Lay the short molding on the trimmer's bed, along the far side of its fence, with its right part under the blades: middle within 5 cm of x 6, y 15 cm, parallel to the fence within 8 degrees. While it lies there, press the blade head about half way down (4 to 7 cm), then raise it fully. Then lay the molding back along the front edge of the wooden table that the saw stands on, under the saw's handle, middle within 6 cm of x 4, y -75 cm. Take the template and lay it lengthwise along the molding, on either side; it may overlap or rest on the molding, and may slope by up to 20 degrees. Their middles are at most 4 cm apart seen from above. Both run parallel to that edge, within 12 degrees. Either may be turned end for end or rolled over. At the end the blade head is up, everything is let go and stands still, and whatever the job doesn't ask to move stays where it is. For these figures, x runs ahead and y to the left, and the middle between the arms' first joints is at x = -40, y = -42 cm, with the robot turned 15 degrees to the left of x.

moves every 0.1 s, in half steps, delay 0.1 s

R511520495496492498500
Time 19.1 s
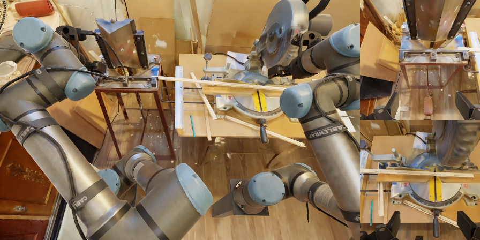C561 R596650378500589546600501499088 L415648379499588548600501501088

R524540489495482495500
R545578478487466492500
R558600471485456490500
R571624467479448487500
R575632465480444485500
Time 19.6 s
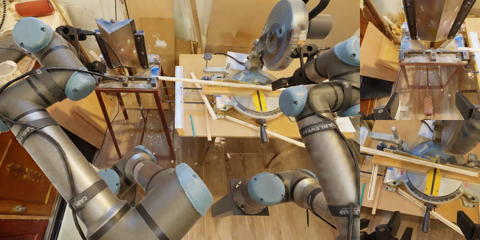C561 R604664373496592539598496520088 L415648379499588548600501501088

R577636464478444485500
R580636462479442487500
R578634462479442487500
R580634462479442487500
R578634462478444485500
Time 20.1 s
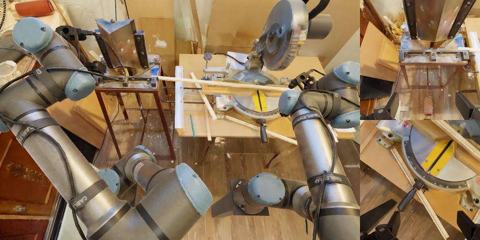C561 R622694365493598520578493562088 L415648379499588548600501501088

R580636462478444485500
R573636467481450488500
R568634472483454490500
R553620481489468493500
R540606487491478495500
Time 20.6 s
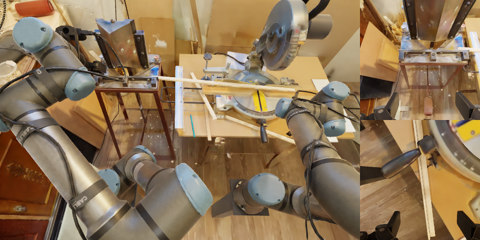C561 R638724358498600504548498588088 L415648379499588548600501501088

R529596494496488498500
R527596497496492498500
R518582498
R514566500
R506534499
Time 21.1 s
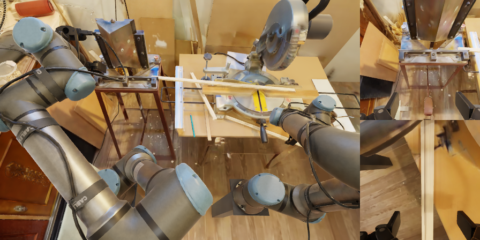C561 R644745357500600500540500592088 L415648379499588548600501501088

R504514499
hold
hold
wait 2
R500504500500500500460
R500510502500498500460
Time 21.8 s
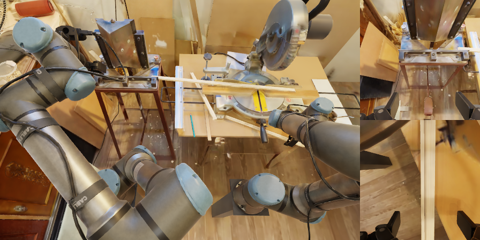C561 R645748357500600500540500592087 L415648379499588548600501501088

R500512502500498500460
R498510500500498500460
R498504500500500500460
R498504500500500500460
R500502500500500500464
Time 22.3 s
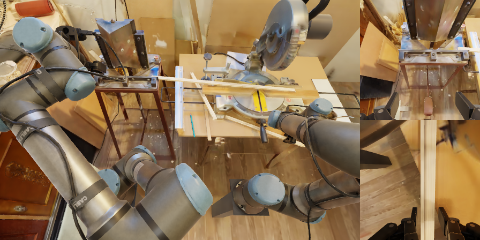C561 R645749357500600500539500592022 L415648379499588548600501501088

R500502500500500500478
R506498501500494502479
R512494502500490502479
R514494514500476502490
R509496525500466500490
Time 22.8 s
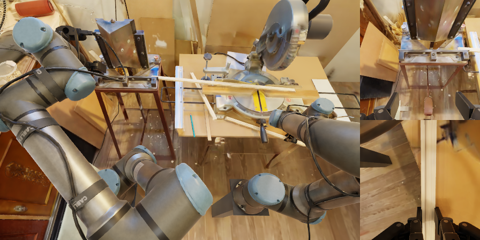C561 R646749357499600500535500594022 L415648379499588548600501501088

R506500535500456500490
R504500535500456500490
R504502531500462500490
R503502525500470500490
R502504514500480498490
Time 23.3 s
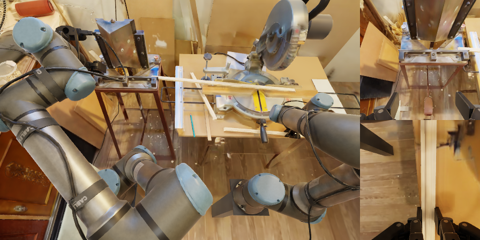C561 R648749364499600500506500600022 L415648379499588548600501501088

R501504510500488498490
R499502506
hold
hold
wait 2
R500500500500498500527 L520510499498506502500
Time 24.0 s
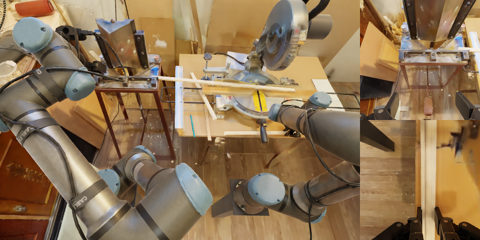C561 R648749366500600500498500600022 L415648379499588548600501501088

R500500500500500500527 L541518495498510502500
R500478500500500500527 L578536492495520505500
R500456500500500500518 L600546489493526507500
R504418497501502504506 L627558488491534509500
R507398491501506508500 L633562487491536509500
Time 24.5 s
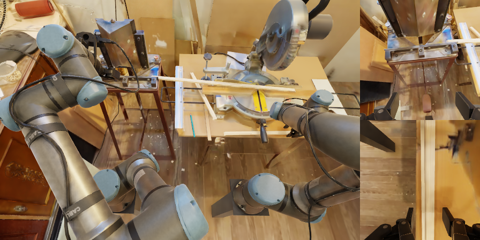C561 R648745365500600500498500600049 L429655377502589545599504487088

R515372478504518517500 L639564486491536509500
R518362466505524523500 L639566486489536509500
R523354459508532529500 L639564486489536509500
R523354459506532529500 L637566485489536509500
R526356457506532529500 L637564485491536509500
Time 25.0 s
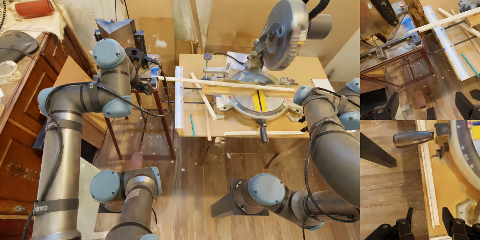C561 R652713358482598505517498598049 L463670374508593536590509457088

R526356457506530529500 L639566486491536509500
R523370461507528527500 L639566486491536509500
R520382466507526525500 L639566486489536509500
R515414476504518517500 L639564486489536509500
R512438481504514513500 L639562488491536509500
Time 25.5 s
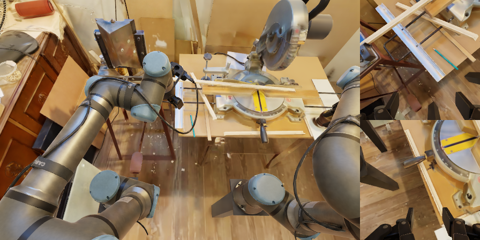C561 R656687351466593514537499593049 L492683371510596527575510435088

R505474491501506506500 L639564486491536509500
R503488494 L637564485491536511500
L639564486491538511500
L639564486491538509500
L639564486491538509500
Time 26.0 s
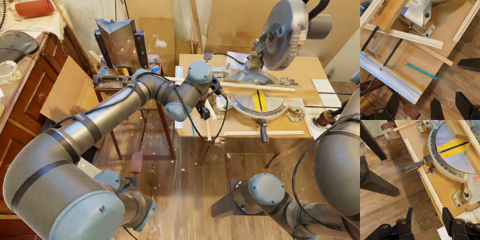C561 R657681349463591516541500591049 L523698367509598517553510416088

L639564486489536509500
L639564486491536509500
L637566485489536509500
L637568485491536509500
L635570487489536509500
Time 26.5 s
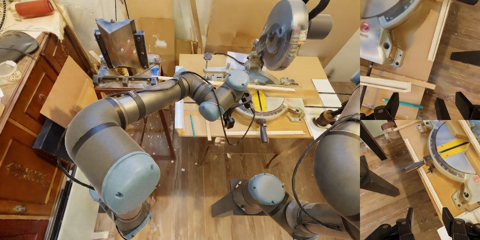C561 R657681349463591516541500591049 L554712364505600507526506404088

L622580489491530509500
L612588494493526507500
L587594499495518505500
L570590505498514504500
L551592509498508502500
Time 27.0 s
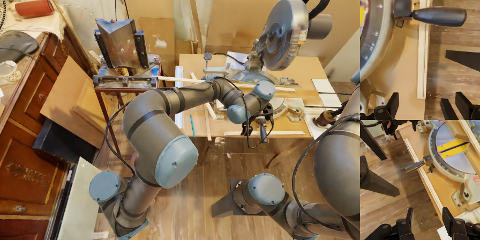C561 R657681349463591516541500591049 L579730363501600501506501400088

L547594510
L531578508
L523560507
L510530503
L506514501
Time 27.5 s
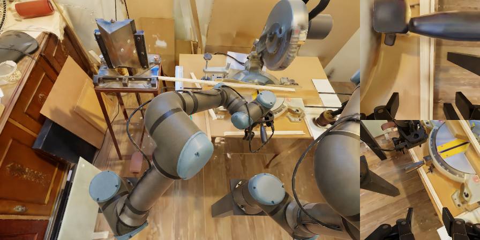C561 R657681349463591517541500591049 L587747365500600500503500400088

L500502498
hold
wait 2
L500506498500500500460
L498510498500500500460
L498512498500500502460
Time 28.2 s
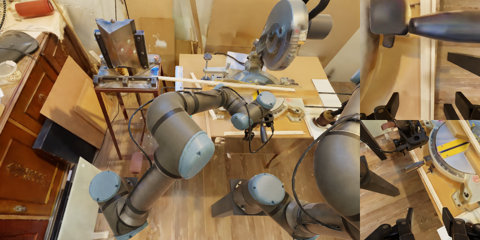C561 R657681349463591517541500591049 L587748365501600500503500400072

L498512498498500502460
L498508498500500502460
L500504500500500500460
L498502502500500500463
L500500500500500500478
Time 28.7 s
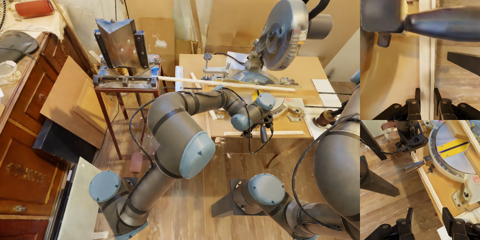C561 R657681349463591517541500591049 L587749365500600500503500400022

L499498492500500498479
L500494482500500498479
L499492458500502498479
L502492440
L499494415500504498490
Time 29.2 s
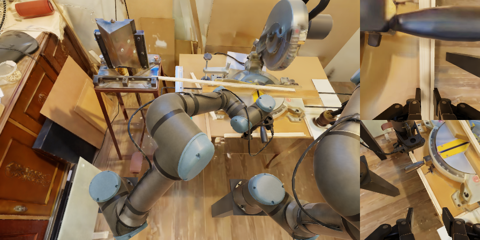C561 R657681349463591517541500591049 L587749358501600500502500400021

L496496405500504498490
L488494392500506500490
L482494387
L439474422
L400456461
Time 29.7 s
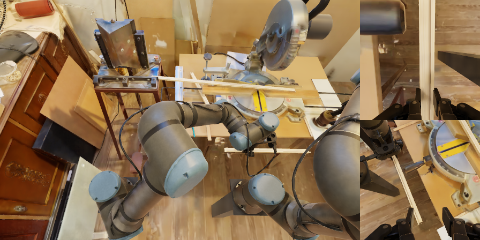C561 R657681349463591517541500591049 L584748338501600499499499400021

L367436503
L363436515
L360436522
L358438522
L358440524
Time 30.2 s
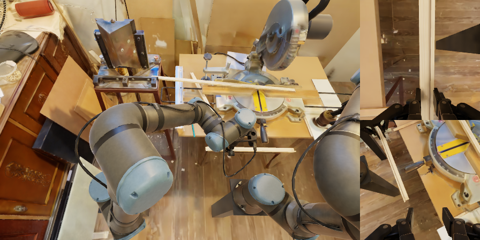C561 R657681349463591517541500591049 L552734338501600500499500400021

L356444526
L355450530
L355452534
L354456538
L352460537
